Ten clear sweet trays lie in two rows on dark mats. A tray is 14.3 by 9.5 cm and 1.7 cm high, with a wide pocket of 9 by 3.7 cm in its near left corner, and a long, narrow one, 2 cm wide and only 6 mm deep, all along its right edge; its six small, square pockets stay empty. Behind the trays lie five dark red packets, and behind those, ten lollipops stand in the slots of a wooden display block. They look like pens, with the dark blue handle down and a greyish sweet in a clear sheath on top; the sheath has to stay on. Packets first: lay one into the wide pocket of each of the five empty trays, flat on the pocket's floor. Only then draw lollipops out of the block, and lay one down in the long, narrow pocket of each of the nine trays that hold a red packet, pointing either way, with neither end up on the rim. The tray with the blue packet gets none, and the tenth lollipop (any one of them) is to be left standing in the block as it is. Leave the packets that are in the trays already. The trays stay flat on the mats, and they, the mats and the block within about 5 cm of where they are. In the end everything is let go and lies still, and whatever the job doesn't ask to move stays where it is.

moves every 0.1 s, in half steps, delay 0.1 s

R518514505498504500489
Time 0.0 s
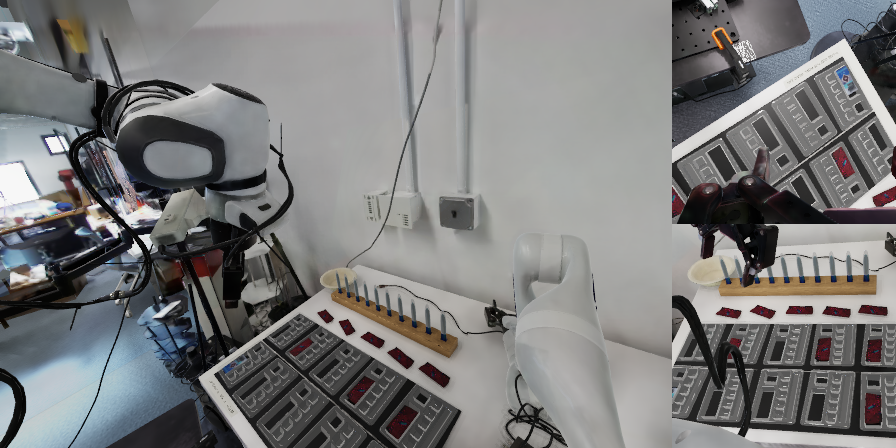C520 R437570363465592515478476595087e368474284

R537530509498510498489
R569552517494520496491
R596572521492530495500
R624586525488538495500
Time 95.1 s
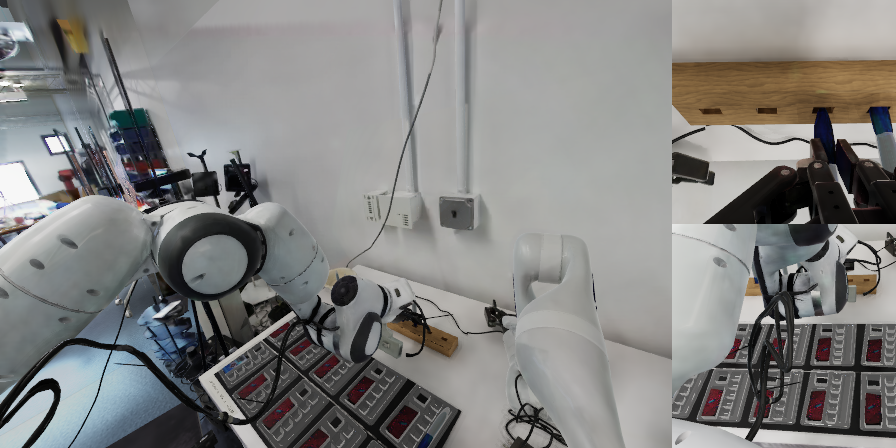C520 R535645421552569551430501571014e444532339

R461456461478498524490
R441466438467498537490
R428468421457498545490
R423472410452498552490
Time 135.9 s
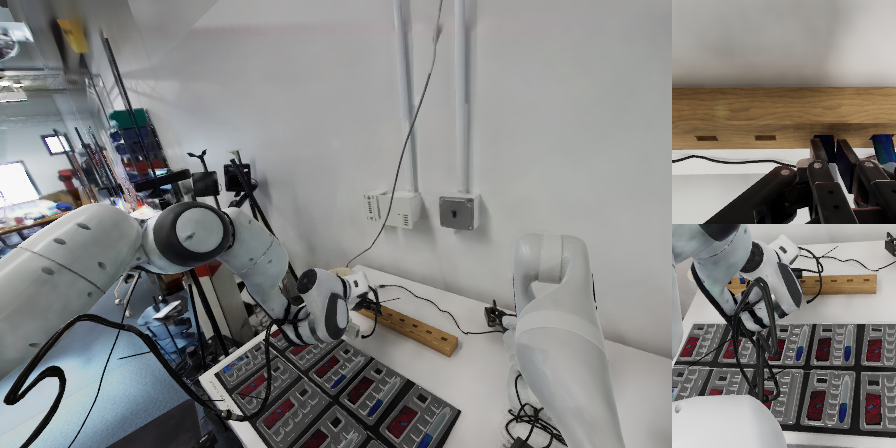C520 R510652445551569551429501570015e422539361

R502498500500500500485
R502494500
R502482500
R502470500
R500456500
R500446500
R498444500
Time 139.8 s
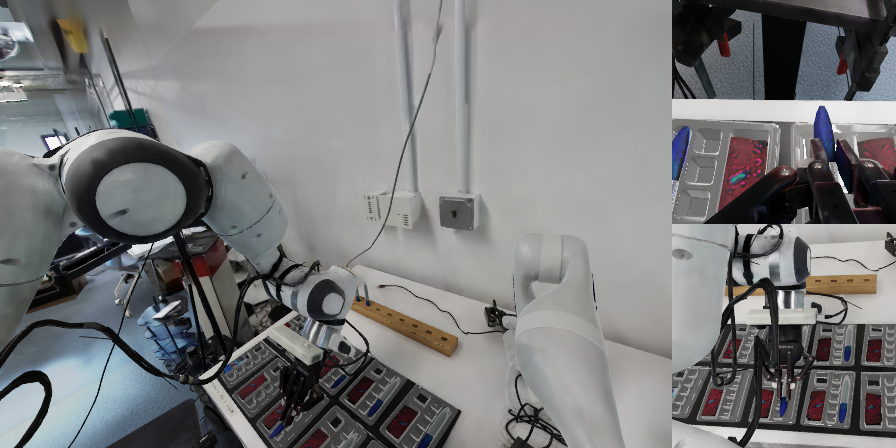C520 R445651356450571450427497569014e436508331

R529530506497508492490
R525528506498506494490
R515524507498506494490
R507516508498504496490
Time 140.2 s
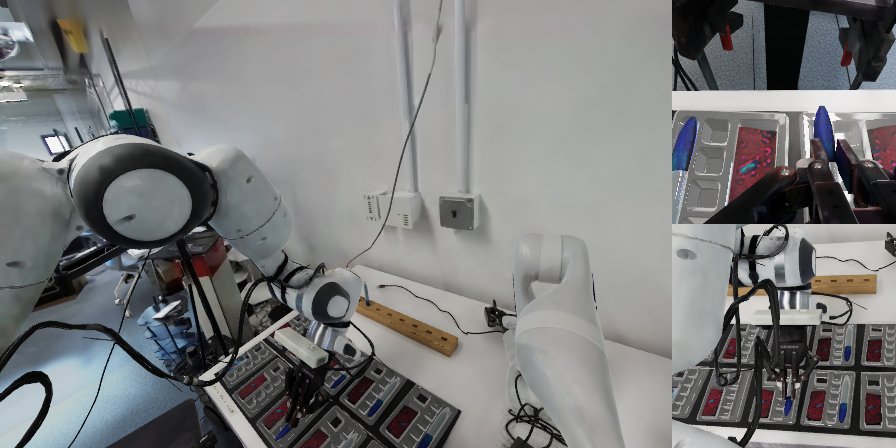C520 R449653356450572452429497570014e437510331

R500506506
R498498504
R498492502
R498492498
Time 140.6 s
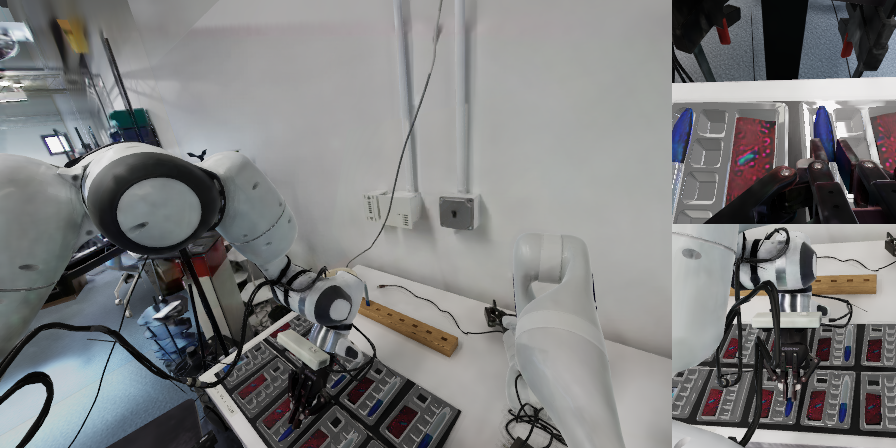C520 R449656357450572452430499571014e438512332

R500492496
R500492494
R500492494
R498492496
R498492496
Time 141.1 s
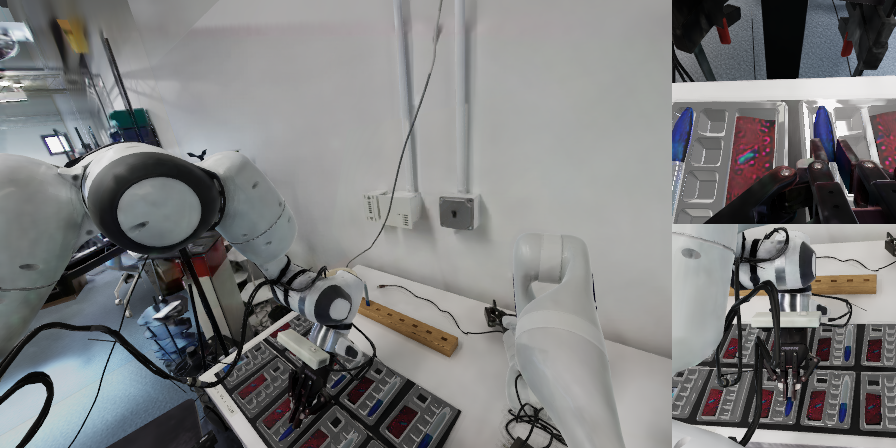C520 R449656357450572451430500571014e437512333

R496492496
R496494496
R494496494
R494498494
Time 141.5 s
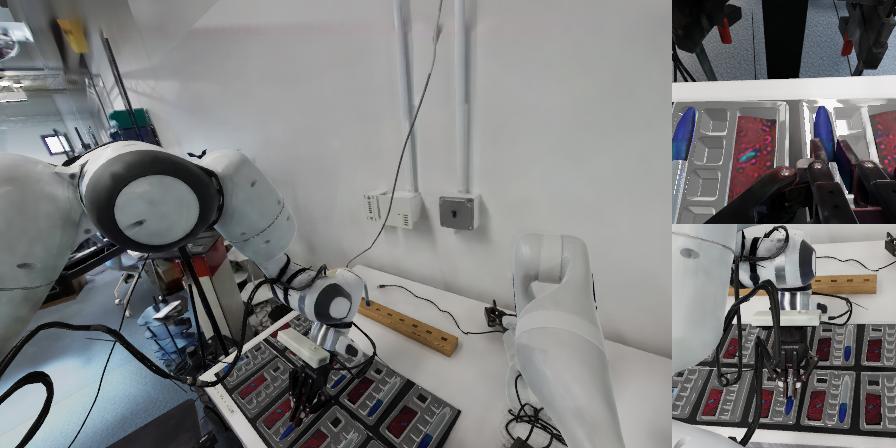C520 R450655357451572452430500571014e437511332

R496498496
hold
hold
hold
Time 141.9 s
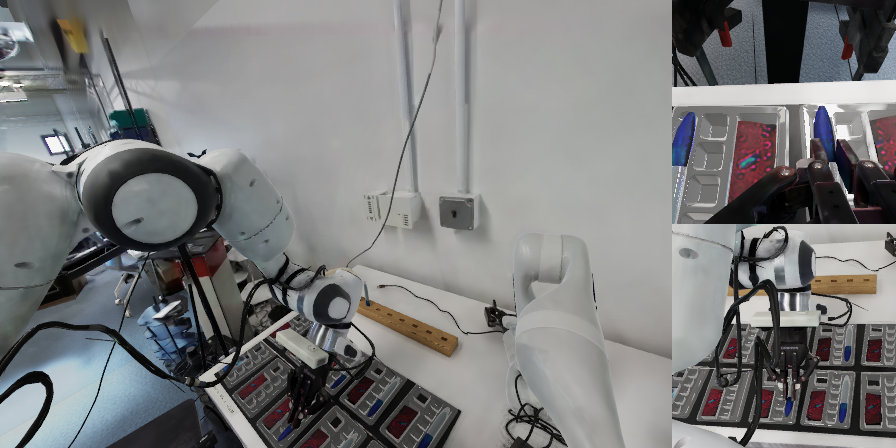C520 R449655356451572451430500571014e437511332

hold
R500500500500500500522
R500500502500500500522
R500500502500500500522
R498500502500500500514
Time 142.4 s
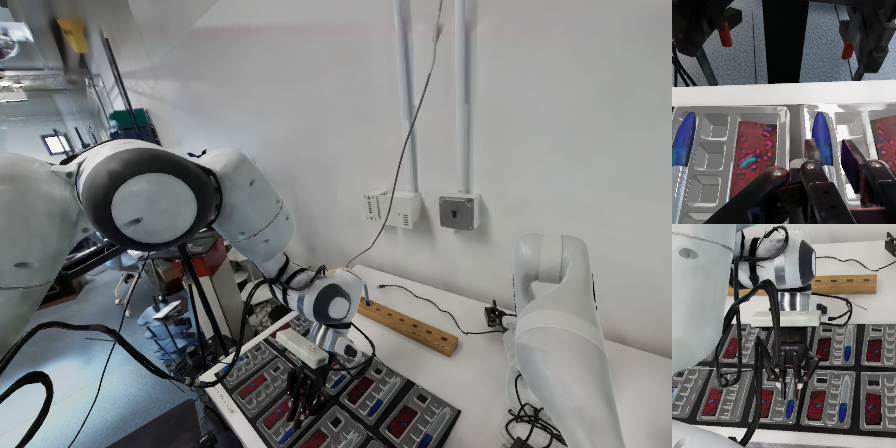C520 R449655356451572451430500571027e437511332

R507486517506500496506
R515474535511500491500
R529462568522500478500
R541454595534500467500
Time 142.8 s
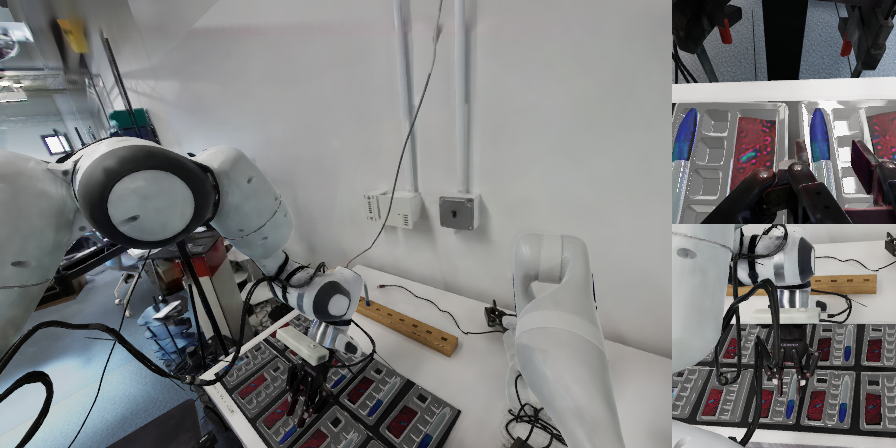C520 R451653359452574453430500571037e436509332

R549456617543500459500
R550458627546500452500
R550466633546502450500
R550474633546502450500
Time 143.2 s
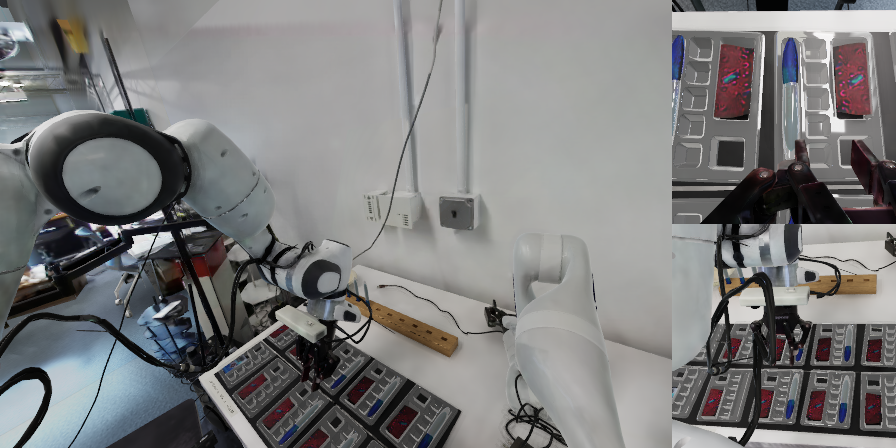C520 R459647376469590471429498570037e430502330

R552484634546502450500
R555490636546502448500
R559496636544502448500
R561500636544502448500
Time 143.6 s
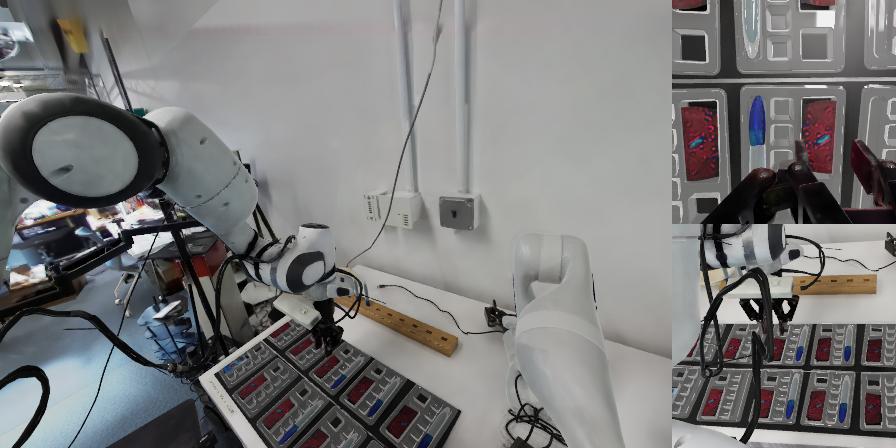C520 R468643397492600496429497570037e425498330

R565504637544500448500
R567512641546500448500
R567524643546500450500
R569532647546498450500
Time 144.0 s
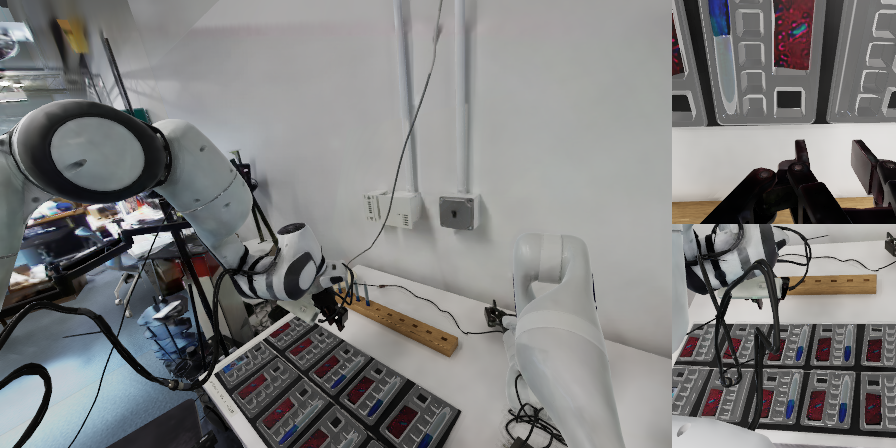C520 R478640416519596520430499571037e421500337

R574540649545498452500
R576546653544496450500
R571552639539494455500
R568554625535494459500
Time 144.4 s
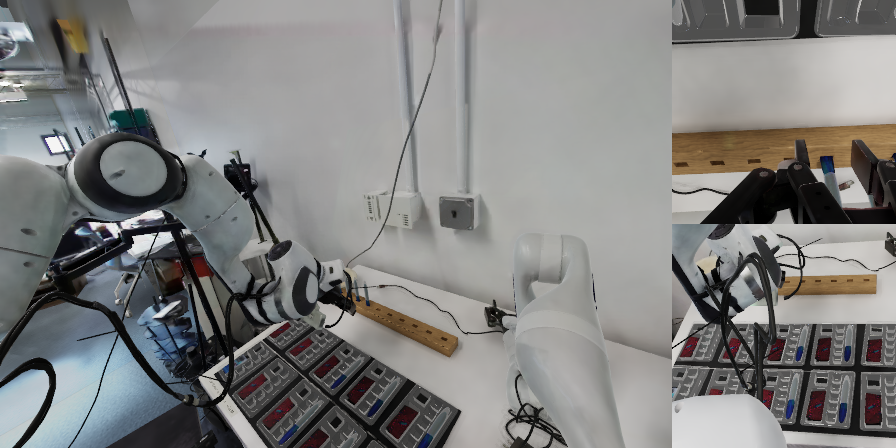C520 R488642433540583540431499572037e414512353

R556554606524492470500
R551550590516492479500
R542542575509494487500
R537532565507494491500
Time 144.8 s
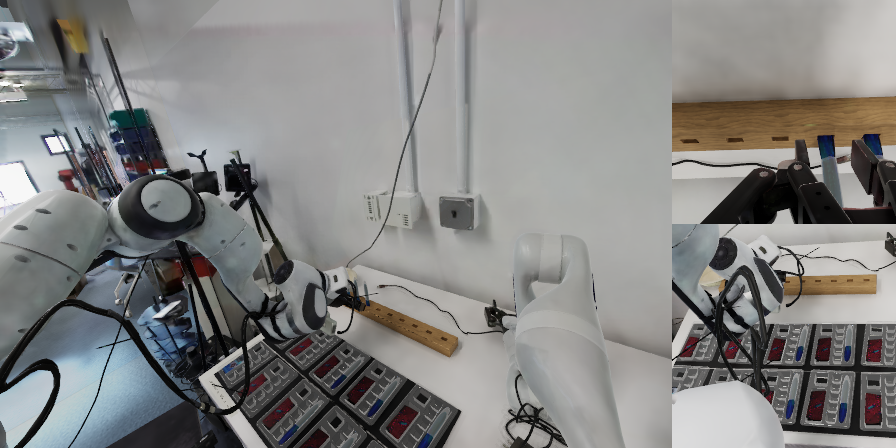C520 R496647444550572548430500572037e410529364

R529528558506496494500
R522528548504496496500
R515532543e518550505
R509534537
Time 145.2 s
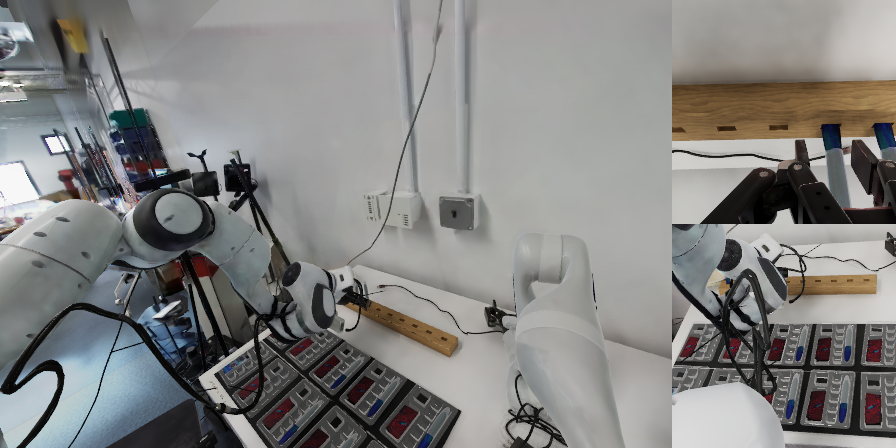C520 R501648449551569551430500571037e412535365

R503532534
R498528528498494498500
R496526524496494498500
R496524522496494498500
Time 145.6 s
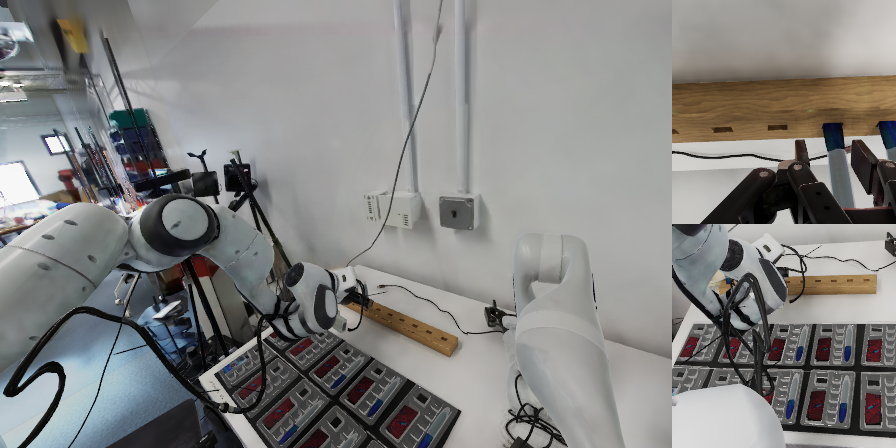C520 R502649450552569551431499572037e413537365

R494524521496494498500
R494524521498494498500
R493522519
R497516512
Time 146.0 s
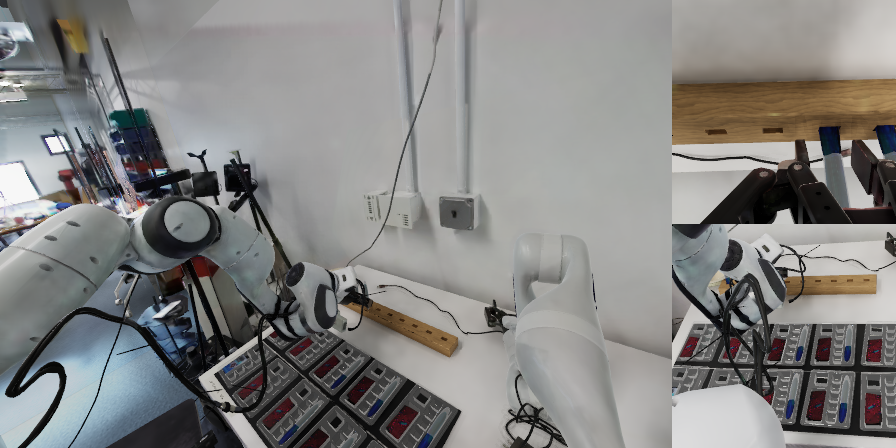C520 R502651452551569551430500571037e414539365

R501510508
R502502504
R502496500
R502494498
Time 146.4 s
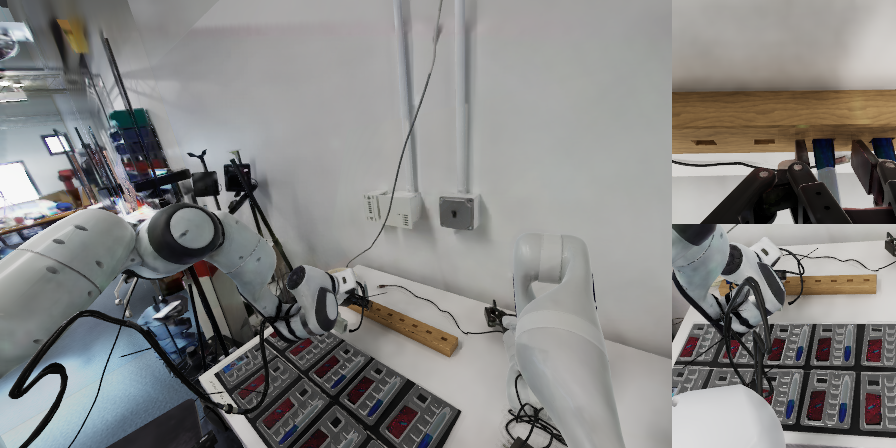C520 R502653453551569551429500570037e414541366

R500494498
R498496496
R496496496
R496496496
R496496496
R496496496
R496496496
R496496496
R496496496
R496498496
R496498496
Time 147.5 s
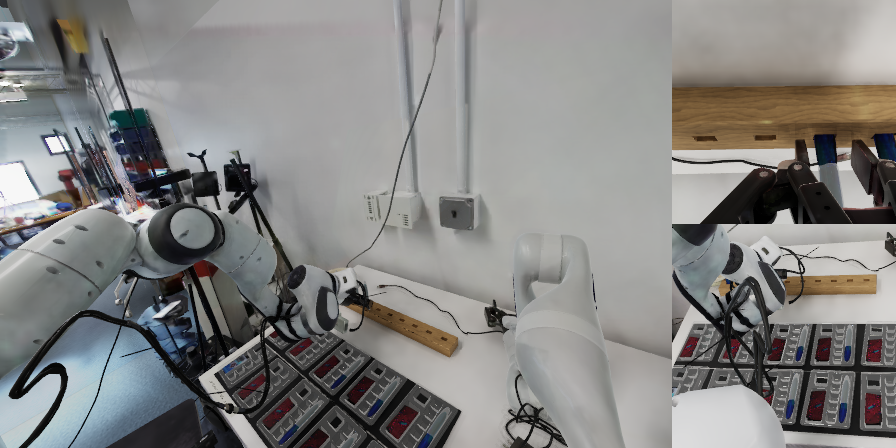C520 R502652453551569552429500570037e414541365

R496500496
R496500496
hold
hold
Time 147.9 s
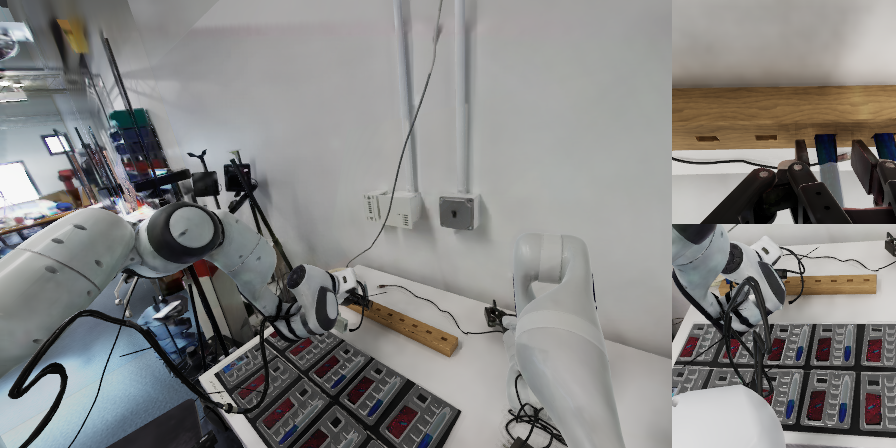C520 R502652453551569551429500571037e414541365

hold
hold
hold
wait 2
R502500502500500500463
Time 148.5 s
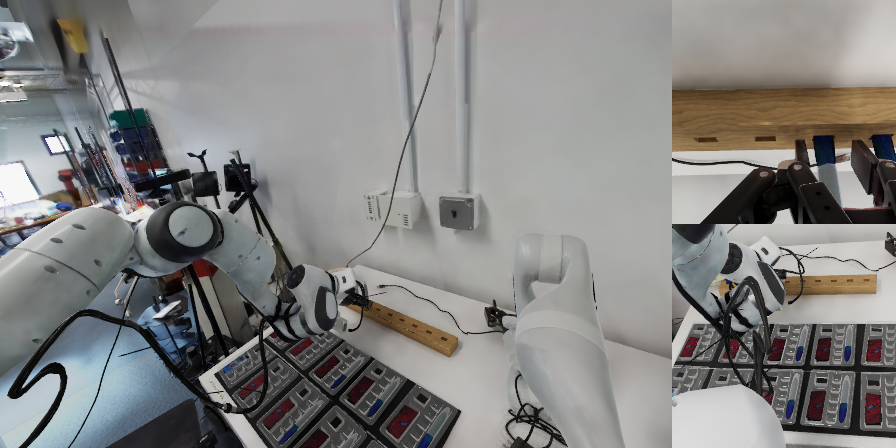C520 R502652453551569551429500570037e414540365

R502500502500500500463
R502502502500500500466
R502502502500500500475
R502502502500500500484
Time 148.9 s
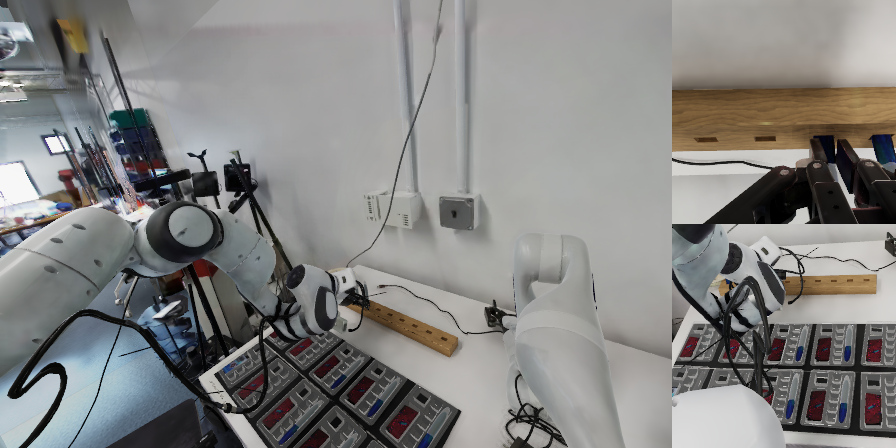C520 R502652453551569551429500570015e414540365

R502500502500500500485
R502498502500500500485
R502494502500500500485
R502482502
R502470500
R502458500
R500446500
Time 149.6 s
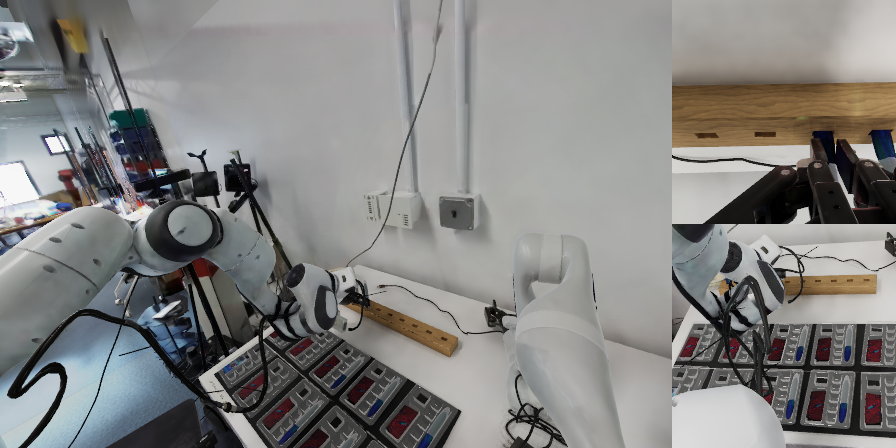C520 R502651453551569551429500571014e414539365

R500440500
R498440498
R480446479490498507490
R461454457481498515490
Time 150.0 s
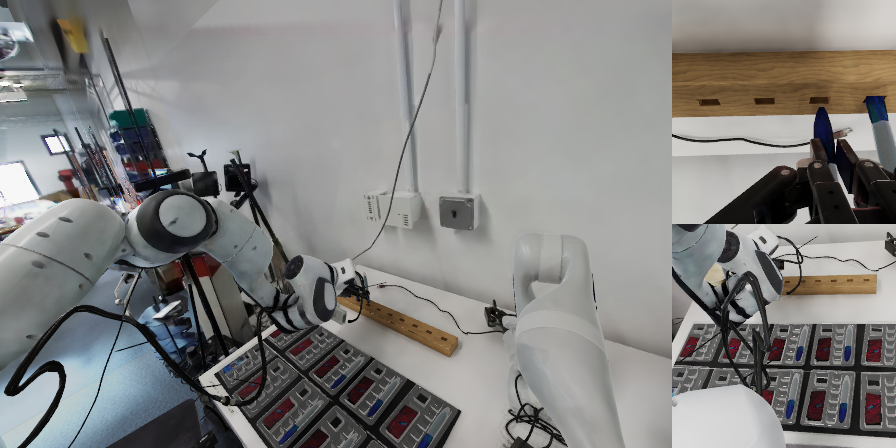C520 R502643454551568552429500570014e414533364

R428468423468500529490
R404472399461500539490
R384474378454500548490
R375474367450498552490
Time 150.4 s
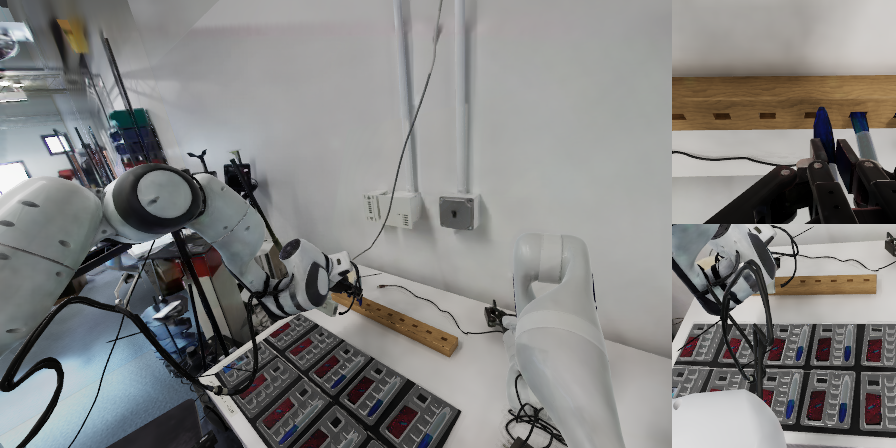C520 R494641446542581541430501571014e415520357

R373478361450496552490
R375484359450496550490
R377494359450498550490
R379504363450500552490
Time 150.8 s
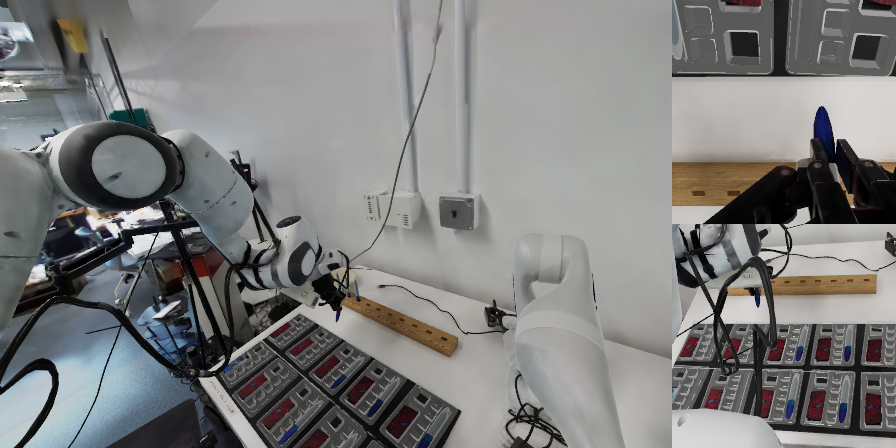C520 R476639428518597517428501570014e420503342

R380510369452502552490
R384512374452504552490
R388516378452504552490
R391518382452504550490
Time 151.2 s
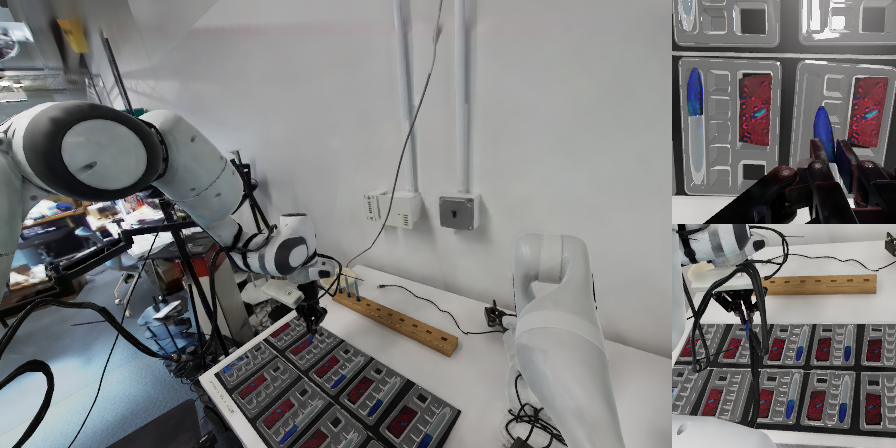C520 R456641408492599489427501568014e419498336

R397522390454506550490
R402530397456506550490
R415538414461508545490
R429546431465508539490
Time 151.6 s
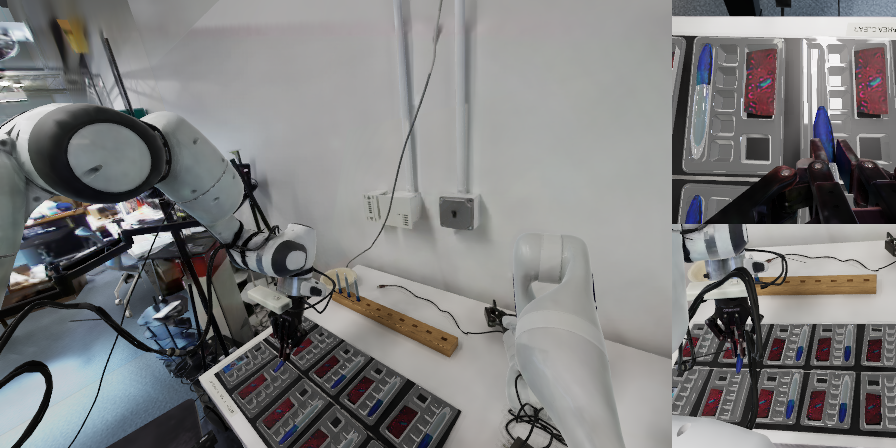C520 R439642389469588465426501567014e421499337

R448546452470508532490
R462546469474508528490
R475544484483508519490
R483542493489508513490
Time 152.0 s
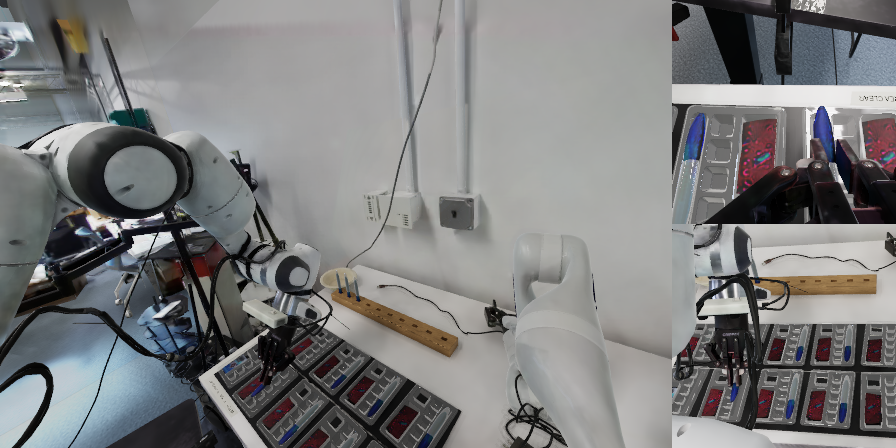C520 R429647378457576452426500567014e424505340

R494540502495508508490
R501536508496508504490
R507532514498508502490
R509530515500508502490
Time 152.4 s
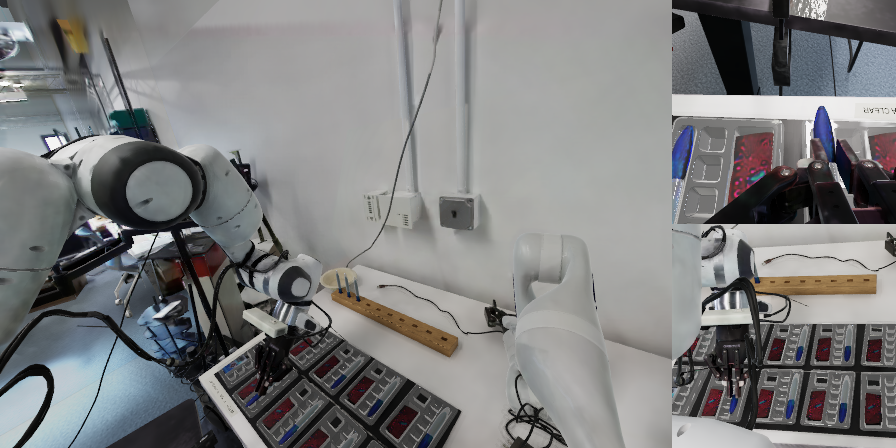C520 R426651376453572449426500567014e426508342

R511526517500508500490
R513522517500508500490
R513520517500508500490
R513518517500508500490
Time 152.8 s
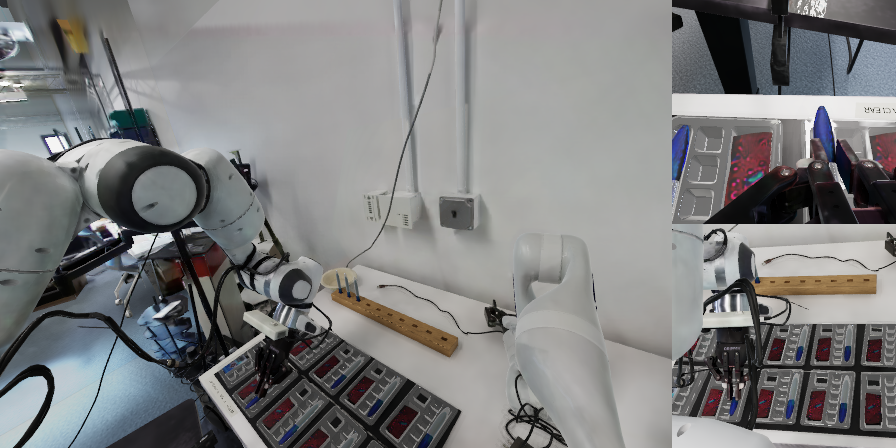C520 R425653376453572449426499567014e427510342

R513518517500508500490
R513518515500508500490
R511516513500508498490
R509512507498508498490
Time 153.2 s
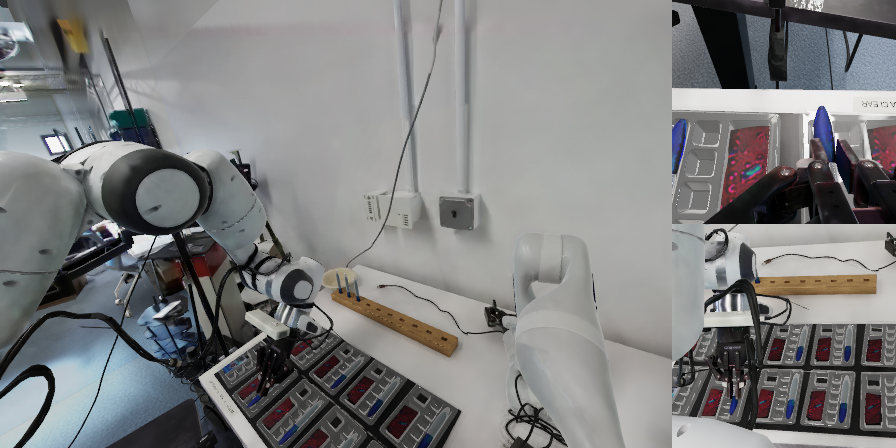C520 R426654377452572450427499568014e428511343

R506508504
R502502502
hold
R498496498
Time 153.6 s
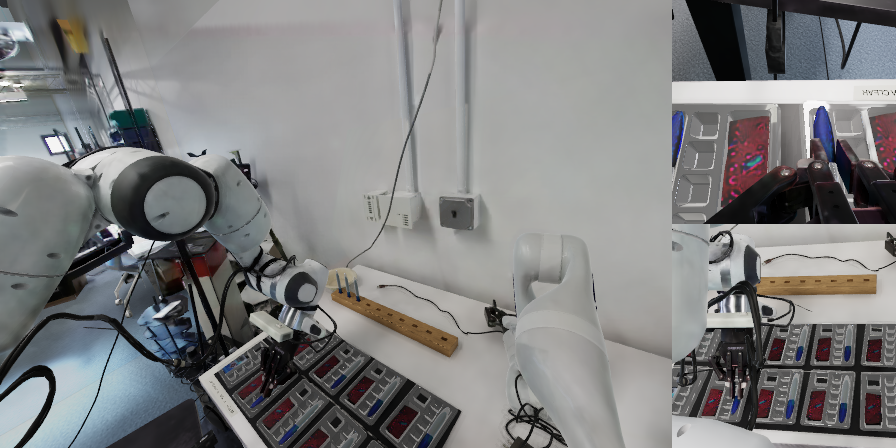C520 R427655378451572451428499570014e429513343

R498494498
R498494498
R498494498
R498494498
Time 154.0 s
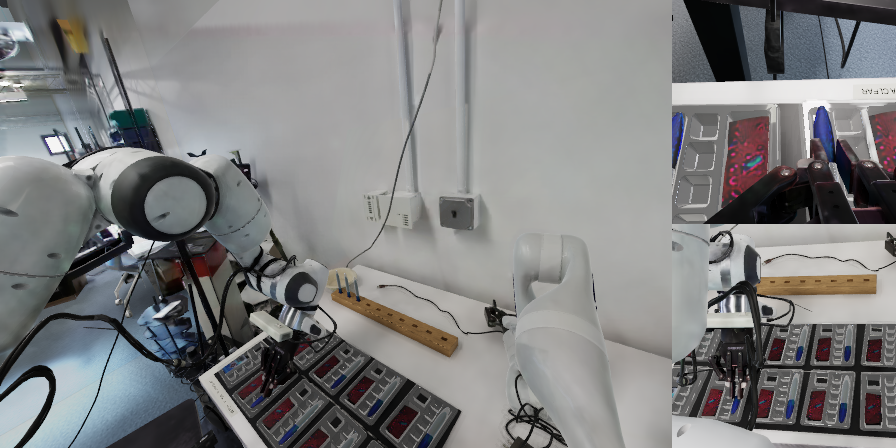C520 R427655378451572451429500570014e429513343

R498494498
R498494498
R498494498
R498494498
R498496498
R498496496
R500498496
R500498496
R500500496
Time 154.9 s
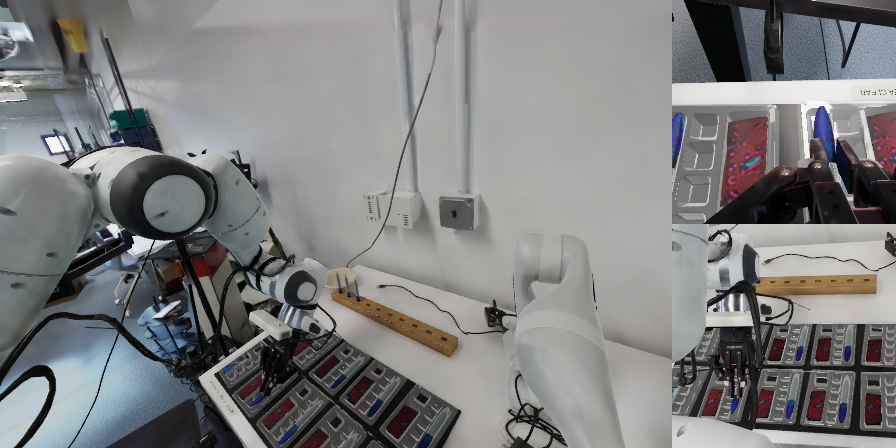C520 R427655378451572451429500570014e428512343

R500500496
R500500496500498500522
R500500496500500500522
R502500498502500500522
R502500500502500500514
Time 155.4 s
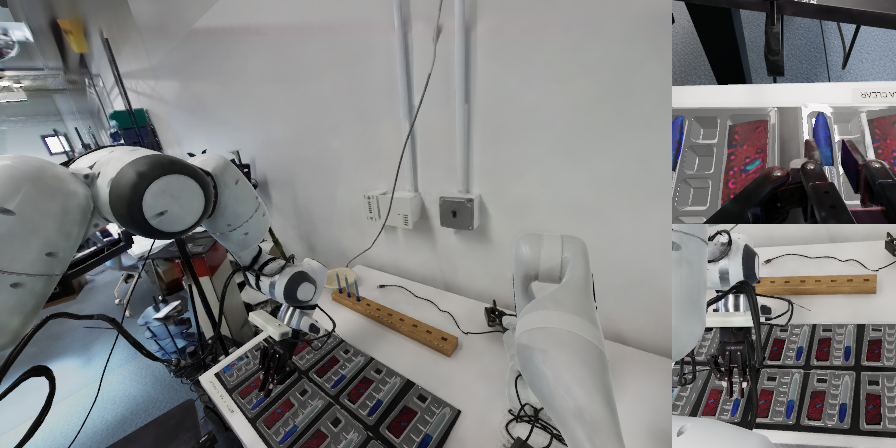C520 R427655378451572450429500570027e428512343

R513488515506500496506
R524474528511500491500
R544464557524500478500
R562458581536500467500
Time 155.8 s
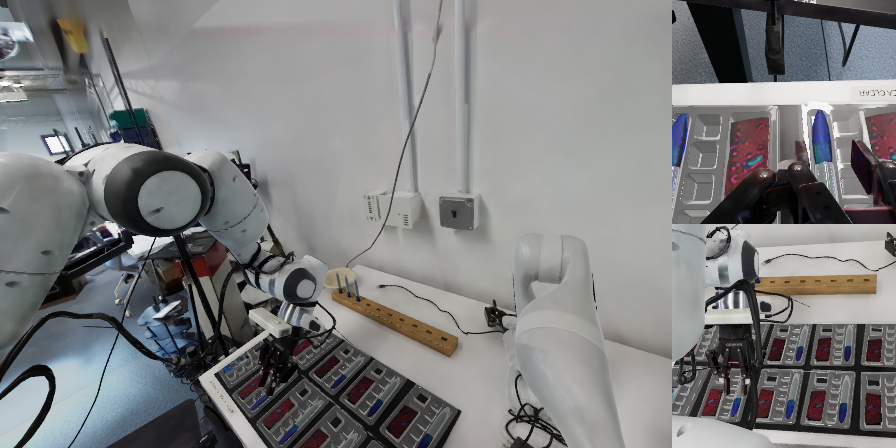C520 R428653380453574452429500570037e427510342

R574458601543500459500
R578460608546498452500
R581470610548498450500
R583480610548498448500
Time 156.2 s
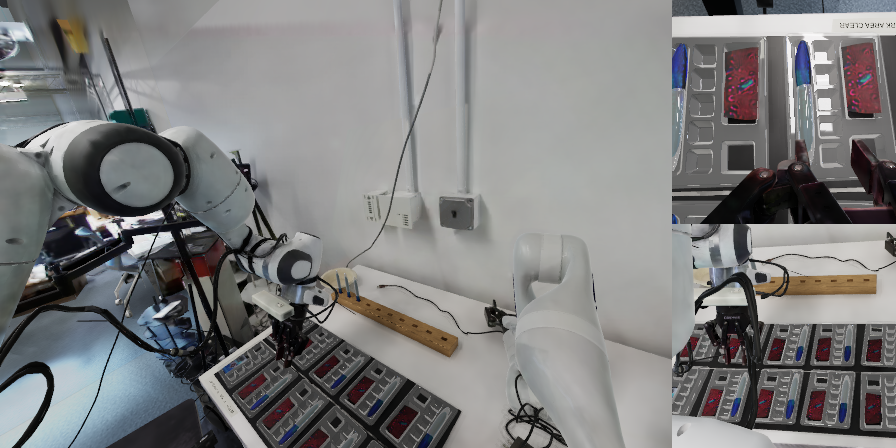C520 R440647395468590471430498571037e423503339

R586488608546498448500
R590494607546498448500
R593500609546498448500
R593502613546498448500
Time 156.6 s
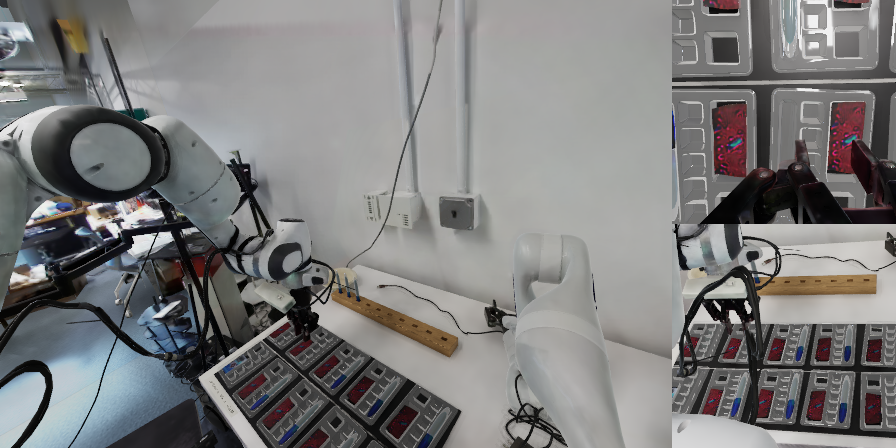C520 R453643413493600495429498571037e418499339

R591506615546498448500
R589514620546498450500
R590524622546498450500
R592534625546496452500
